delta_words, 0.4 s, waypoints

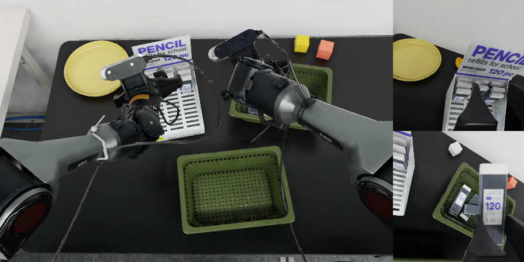R 102 641 412, 17 82 55, 89 -36 27, 31. L -123 654 435, -2 50 86, 95 -26 17, 39. Camera 847, -3 91 42, 100 4 0

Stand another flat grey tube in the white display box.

R left 27 up 60 away 5 tipaway 14 ccw 16 tipright 14 close 10 L right 11 up 86 near 4 tipnear 9 cw 3 tipright 36 open 36
